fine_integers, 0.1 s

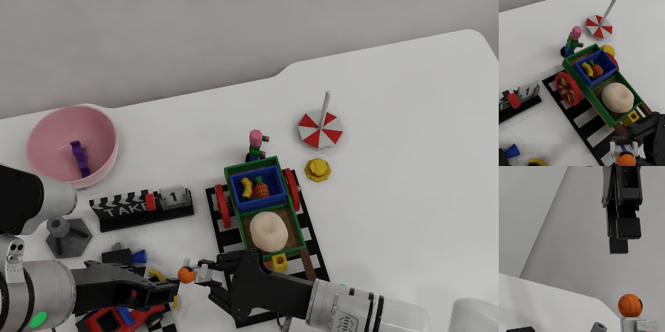R 301 75 158, 51 85 -11, 78 -41 46, 15. L 282 136 248, 18 -52 -84, -59 -74 33, 43. Camera 111 68 804, 45 -11 -89, -25 -97 0
30109,7527,15826,-15365,-14459,-18145,1537,28161,13567,24779,25217,-7659,4635,4281

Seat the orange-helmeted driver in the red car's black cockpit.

30198,7447,15727,-15579,-14175,-18167,0,28162,13571,24778,25215,-7658,4632,4434
